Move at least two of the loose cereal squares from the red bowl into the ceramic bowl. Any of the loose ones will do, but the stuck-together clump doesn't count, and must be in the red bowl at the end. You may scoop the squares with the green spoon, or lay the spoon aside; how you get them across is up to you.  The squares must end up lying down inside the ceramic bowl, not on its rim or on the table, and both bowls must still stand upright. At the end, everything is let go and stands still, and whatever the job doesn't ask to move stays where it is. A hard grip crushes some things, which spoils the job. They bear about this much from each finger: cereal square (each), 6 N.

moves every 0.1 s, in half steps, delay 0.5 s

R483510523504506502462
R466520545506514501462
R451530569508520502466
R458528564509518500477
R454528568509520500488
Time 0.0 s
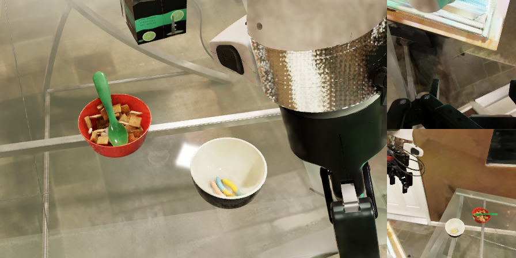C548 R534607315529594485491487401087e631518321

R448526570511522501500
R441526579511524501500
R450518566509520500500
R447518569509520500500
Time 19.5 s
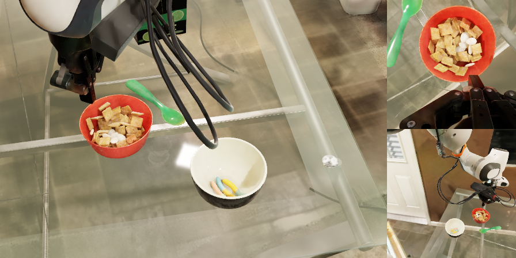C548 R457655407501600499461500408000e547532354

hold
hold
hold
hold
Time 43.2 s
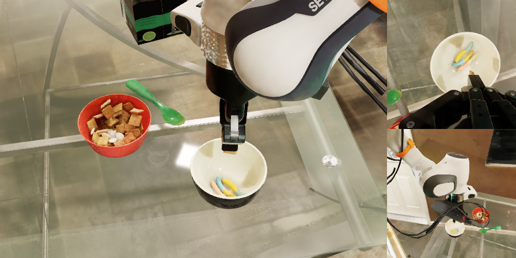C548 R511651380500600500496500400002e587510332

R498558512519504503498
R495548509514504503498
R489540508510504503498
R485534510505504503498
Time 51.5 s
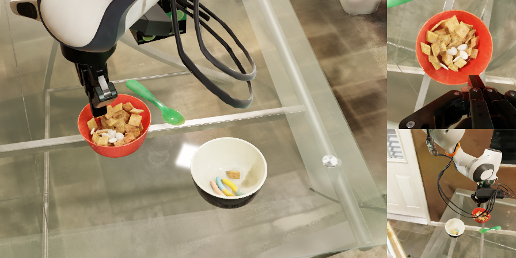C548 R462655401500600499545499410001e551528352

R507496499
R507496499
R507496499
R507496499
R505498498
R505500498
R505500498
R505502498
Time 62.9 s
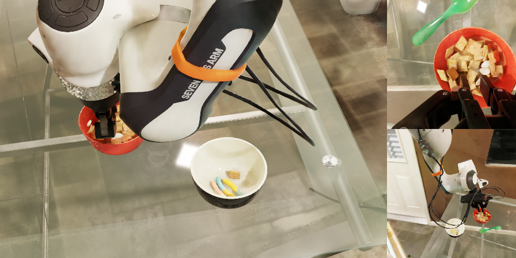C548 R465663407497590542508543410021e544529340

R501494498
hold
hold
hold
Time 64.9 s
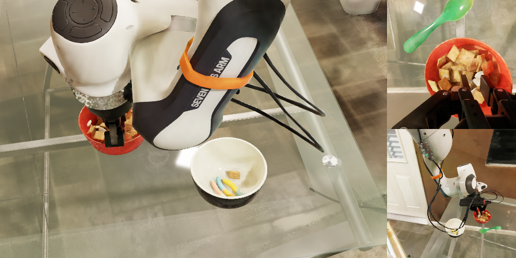C548 R468668407497591541509541409021e543530340

R480518521
R480516521
R481516519
R481514519
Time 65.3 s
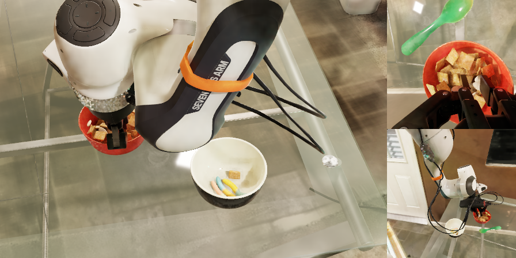C548 R468669407498591541509541409021e542531341

R484514516
R489510512
R493506505
R496502500
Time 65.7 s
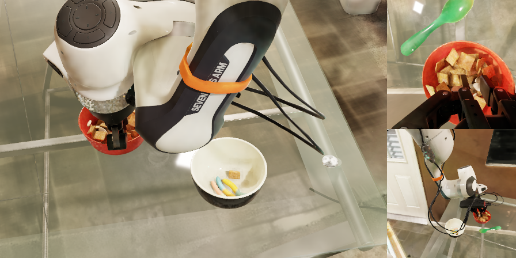C548 R468670408497591541509541409021e541532341

hold
R502498496
R503498495
R503498495
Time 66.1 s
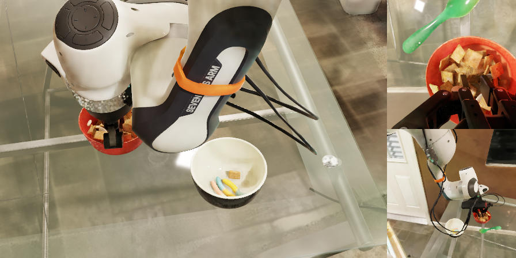C548 R466672410496591542508542410021e540534342

R503498495
R503498495
R503498495
R504498497
R504496497
R505496498
R505496498
R505496498500500500488
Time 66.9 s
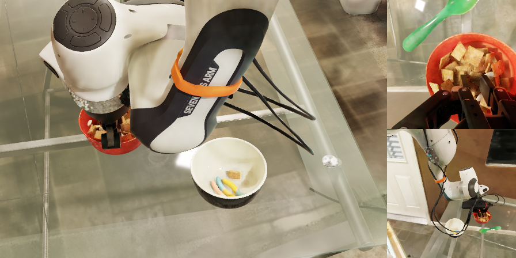C548 R465672410496591542508542410021e539534342

R505496498500500500488
R505496498500500500492
R505496498
R503498499
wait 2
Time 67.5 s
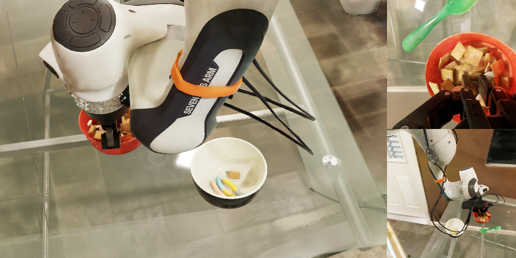C548 R465672410496591542508542410013e539534342

hold
hold
hold
hold
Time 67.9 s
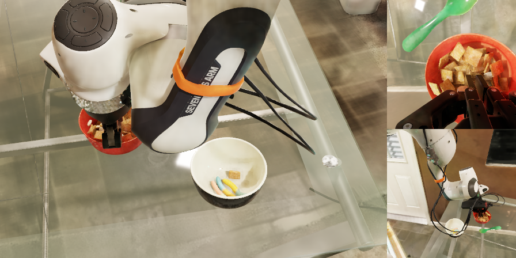C548 R465672410496591542508542410009e540534342

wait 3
R501494498
R500490496
R500468487
R503448477
R505448473502486492500
R506454472506472485500
R506470476507460479500
R505484482506452476500
R504492489507448474505
R502496492508446473505
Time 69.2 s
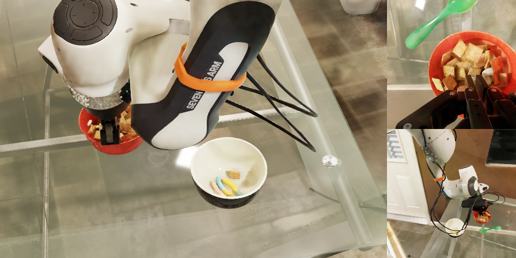C548 R465668409495591542509542410009e541532341

R501498494508446473505
R499498493508446473500
R498498495509448471500
R497498496509448471500
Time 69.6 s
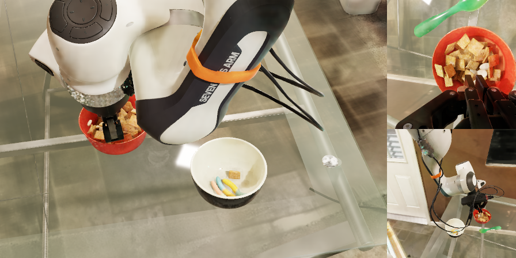C548 R465664407494589545527545415010e545529340

R497500496509448471500
R496500498509448471500
R497500501509448471500
R497500501510448469500
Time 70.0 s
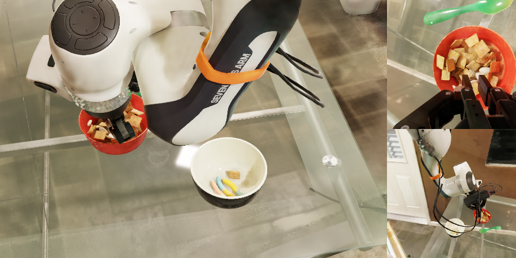C548 R465664406493588547552544427016e545529340

R496502503510448469506
R495502502510448469506
R495502502512450470506
R494502503512450470500
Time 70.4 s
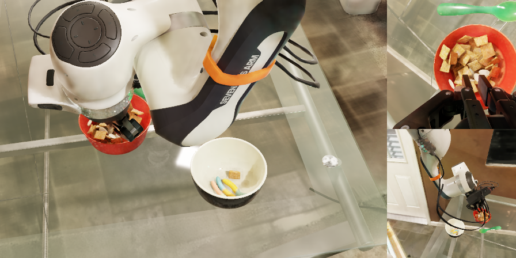C548 R464664406491586550574539445016e545529340

R495502502508464477500
R495502502504478484500
R495502502503488490500
R496502503502492492500
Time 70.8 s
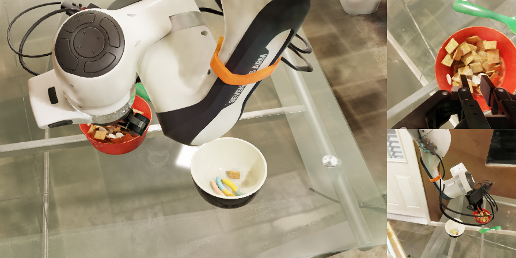C548 R464664406490585552589531467022e545529340

R495502504501494494500
R496502503501496494500
R494502503
R492500502
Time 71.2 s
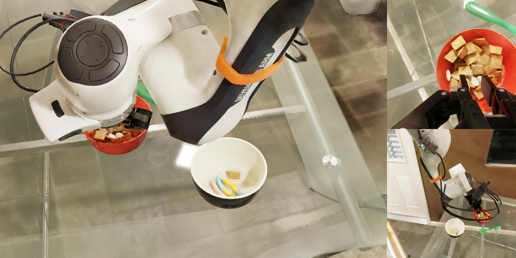C548 R464664405489584554596523483024e545529340

R492500502
R495502502
R497504501
R499504502
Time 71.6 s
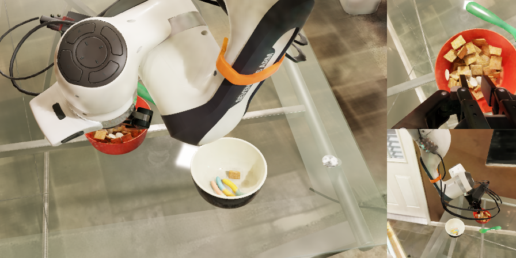C548 R464664405490584554597521485024e545529340

R500506500
R498504499
R498504499
hold
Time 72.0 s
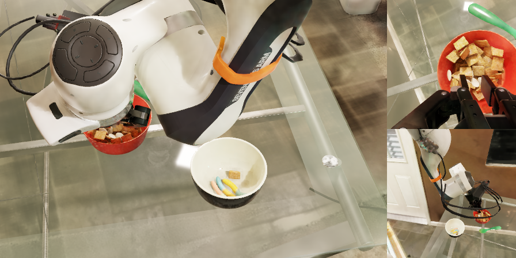C548 R463664406490583554597520486024e545529340

hold
hold
hold
hold
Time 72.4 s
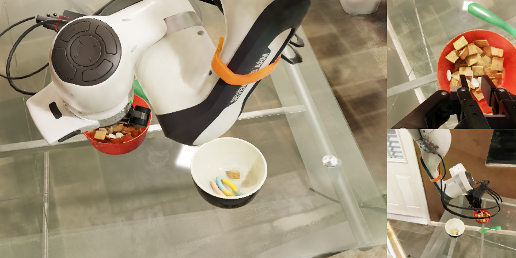C548 R463664406491584554597520485024e544529340

R498508508492496502500
R497516514483494502500
R496518516483494502500
R494520519482492504500
R491518516484492505500
R490520510484492505500
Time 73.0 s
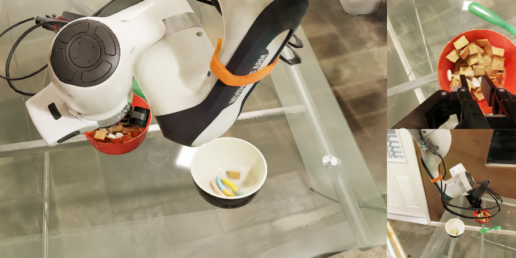C548 R463664406491584554597520485024e544529341

R490514506489494503500
R490514506494494503500
R489514503495496504500
R490514501498496504500
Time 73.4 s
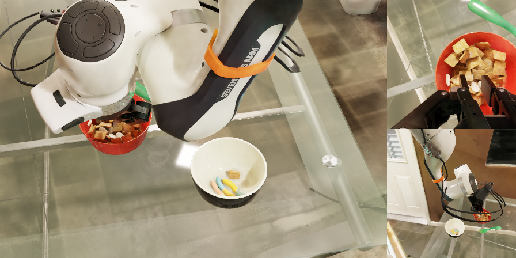C548 R464666408490588547597519485024e545530344

R490514501
R490512501
R492510502
R492506502
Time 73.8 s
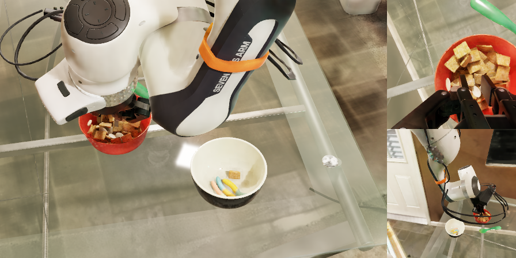C548 R463668410489590543597518486024e545531348

R495504502
R495502502
R495500502
R495500502
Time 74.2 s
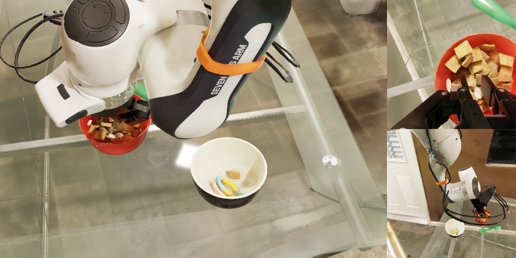C548 R463670410489590542597518486024e544532348

hold
hold
hold
hold
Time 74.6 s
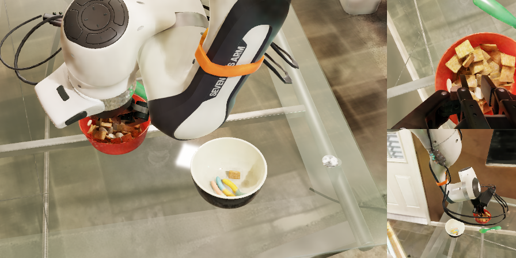C548 R462671410489590542597518487024e543533349

hold
hold
hold
hold
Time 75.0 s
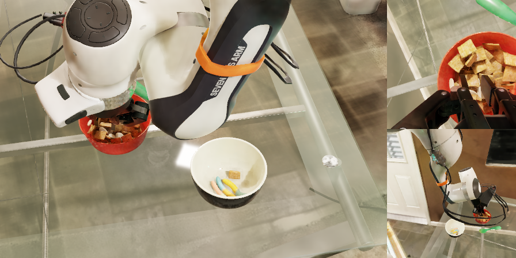C548 R462671410487590541597520487024e543533349

R500500500
R500502500
R500504500
R500504500
R499506502
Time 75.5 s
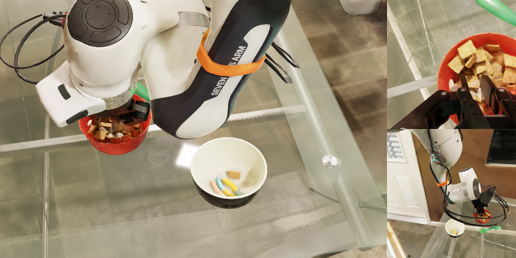C548 R462671411487590542597520488024e543533349

R499506502
R497506501
R497504501
R497504501
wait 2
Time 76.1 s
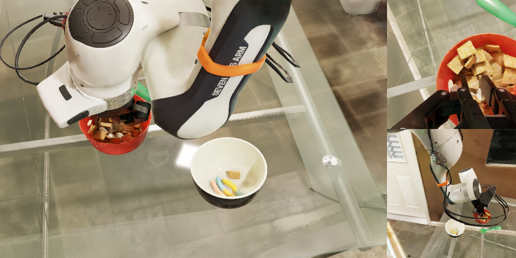C548 R462671411487590542597520488024e543533349

hold
hold
hold
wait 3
R502502501
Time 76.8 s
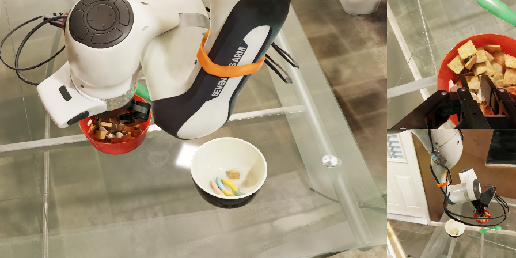C548 R462672411487590542597520488024e542534349

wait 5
R500502500498500499495
R500502500498500499495
hold
hold
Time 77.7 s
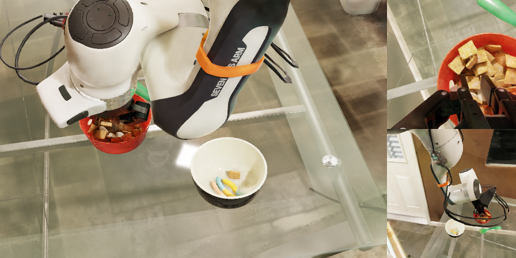C548 R462672411487590542597520488024e542534349

hold
hold
hold
hold
hold
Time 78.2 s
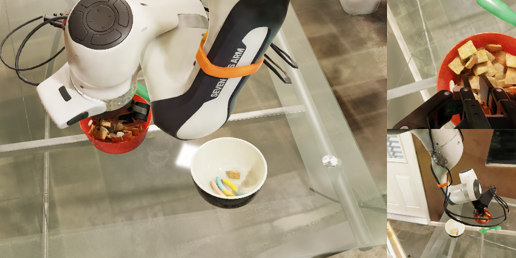C548 R462672411487590542597520488019e542534349

hold
hold
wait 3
R503496499
R504494497
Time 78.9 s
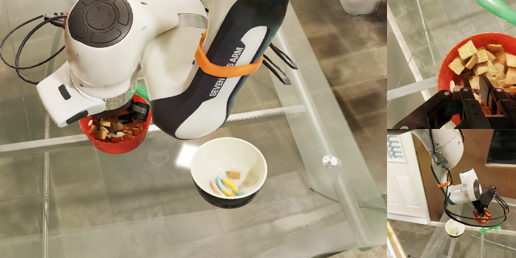C548 R462672412487590541597520487019e542534350

R502492496
R502490496
R503488495
R503486495
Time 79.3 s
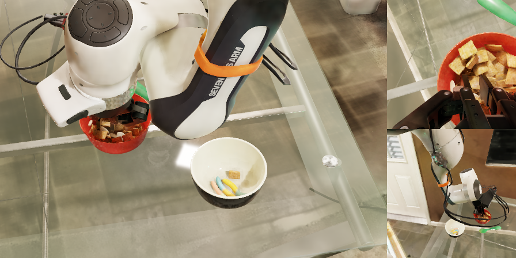C548 R462672412487590541597520488019e542534350

R503486495
R505486496
R505486496
R505486496
R505486496
R505486496
R506490497
R507496495
R507500495
R506502497
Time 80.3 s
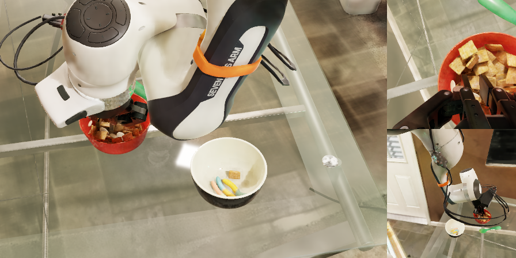C548 R461672411487590541597519488019e542534350

hold
hold
hold
hold
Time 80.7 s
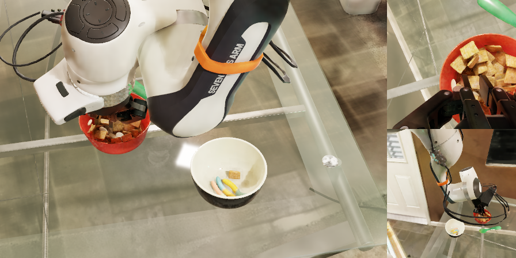C548 R462670411487590541597520487019e543533349

hold
hold
hold
hold
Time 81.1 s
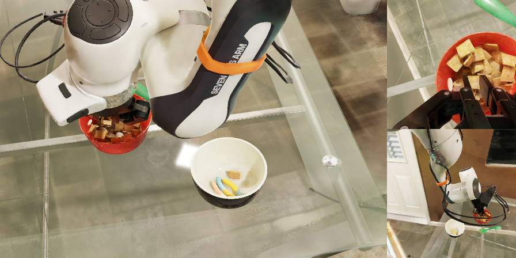C548 R462670411488590541597519487019e544532349

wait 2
R497492501
R498484499
R500466496496500500500
R506452489490500497500
R525432479479500493500
R543416471472500489500
R566420463469500490500
R580428457471500491500
R584446455475500491500
R589468449480500491500
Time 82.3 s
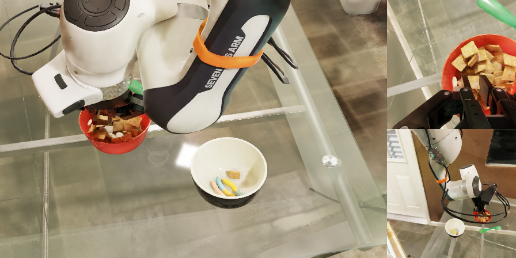C548 R461666410487591539597519487019e547530349

R592484443481500492500
R591494442483500493500
R592498443485500494500
R594496444487500495500
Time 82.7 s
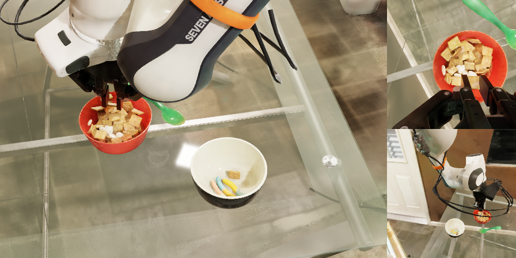C548 R468655406491596525598513484019e557523349

R593494446487500495500
R593492446487500495500
R592490448487500495500
R587490449489500496500
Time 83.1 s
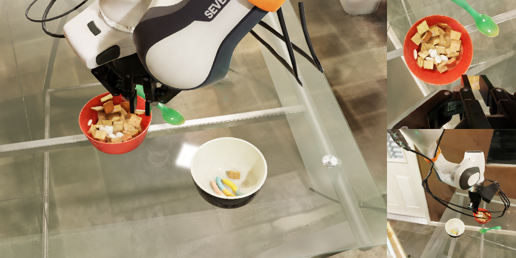C548 R480653399495599516598508484019e566518345

R566490463492500498500
R556490469494500499500
R548492474494502499500
R545492476494502499500
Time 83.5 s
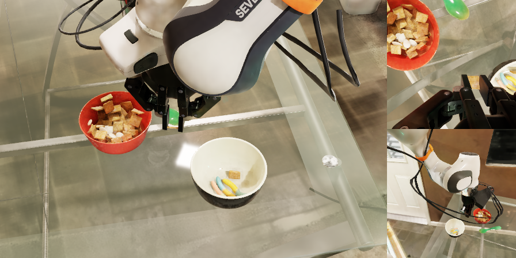C548 R492653392497600509599504483019e572514340

R538492480494502499500
R533492486
R526492489496500498500
R525494491
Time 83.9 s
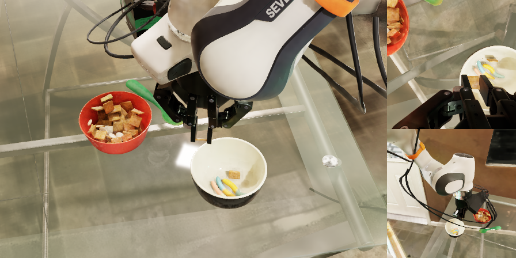C548 R502653386499600505599502484019e578512335

R523494492496500498500
R522494494
R519492494
R514492499
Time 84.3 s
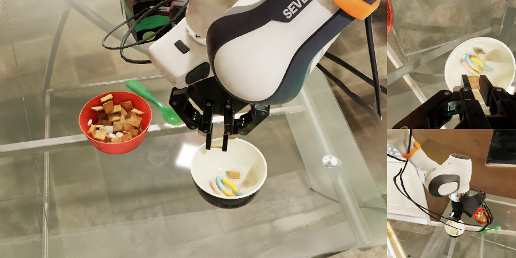C548 R507653382499600502599501483019e582511333

R511492501
R507492504
R505494503
R503494504
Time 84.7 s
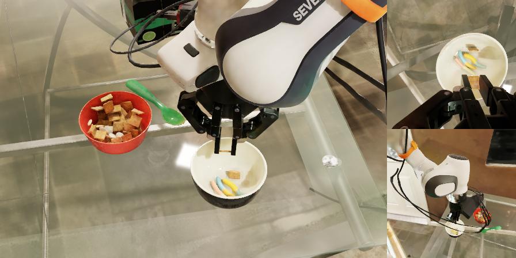C548 R510653381500600501599500484019e584511331

R501496503
hold
hold
hold
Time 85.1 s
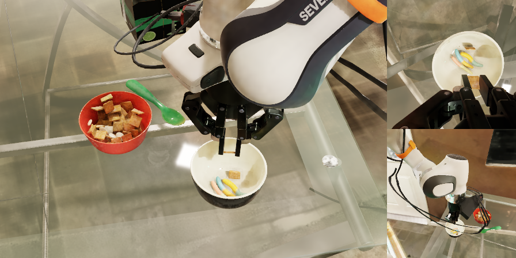C548 R511653380500600501599500484019e585510330

hold
R496510500493514505500
R495520497487528511500
R494530499484538516500
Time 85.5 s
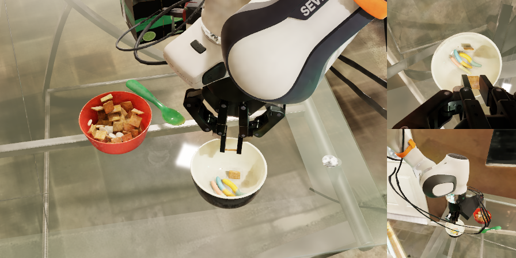C548 R511652380500600501599500483019e585510330

R493538501484542516500
R490544501484544516500
R488546500482544516500
R486548501482544513500
R486548501482544513500
R486550501481544510500
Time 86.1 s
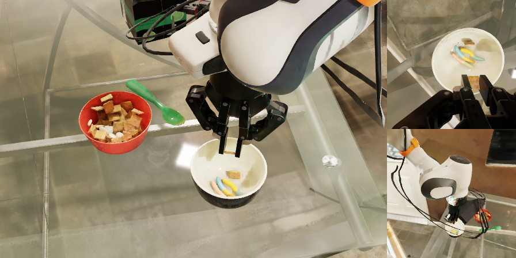C548 R511653379494600494595504470019e585510330

R485552503479542509500
R480558503480540507500
R477562505481534506500
R477560505485526503500
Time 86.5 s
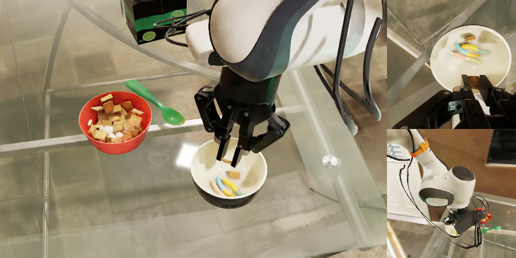C548 R510657378483597485585507448019e583511333

R478558506491518500500
R480552507494510499500
R481546506496506498500
R483542507
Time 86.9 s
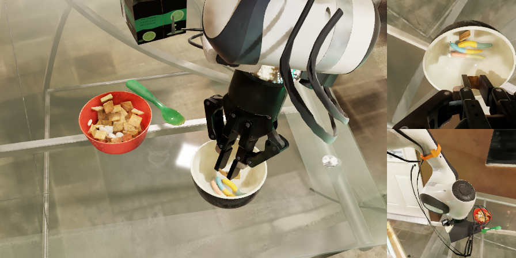C548 R509662377473594478571504430019e578512337

R484538505499504497500
R485538503
R486538501
R487536502
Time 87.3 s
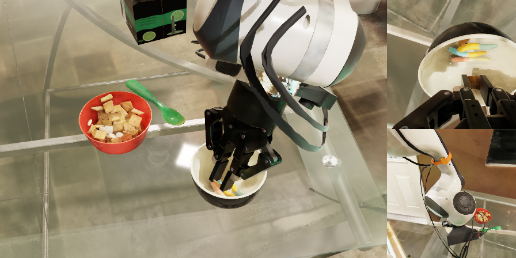C548 R508668376468591475564501423019e573514342

R489532503505500496500
R492526507505500496500
R493522508505500496500
R493520508505500496500
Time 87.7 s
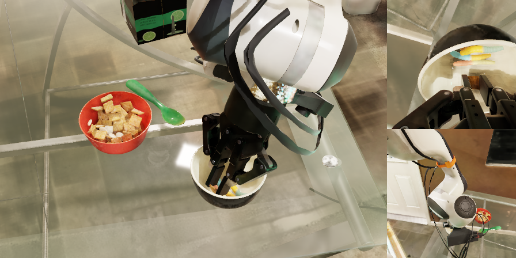C548 R506671376467591474563500422019e570516344

R493520508505500496500
R495518504505500496500
R496516503
R497510501
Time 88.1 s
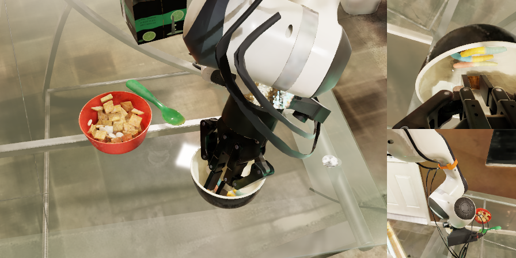C548 R506672375467590473563500422019e568517345

hold
hold
hold
hold
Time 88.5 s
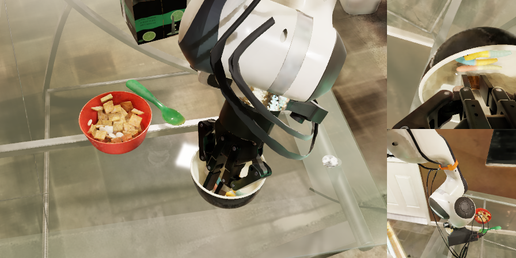C548 R505674376468591475563501422019e566518346

hold
hold
hold
hold
